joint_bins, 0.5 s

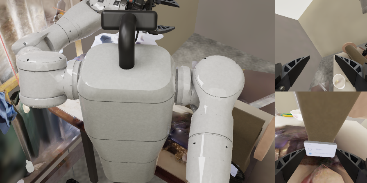R joints 11 98 -82 -117 12 -17 -13, 73 -326 47, 71 -44 -56, -48 -87 7, 83. L joints 29 -64 -28 -75 -47 -22 -59, 431 -123 431, -21 -98 2, -84 17 -52, 89. Camera -574 -55 1093, 69 4 -72, 6 -100 0

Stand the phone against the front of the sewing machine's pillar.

128 125 126 128 129 128 125 192 128 128 128 128 128 128 128 255
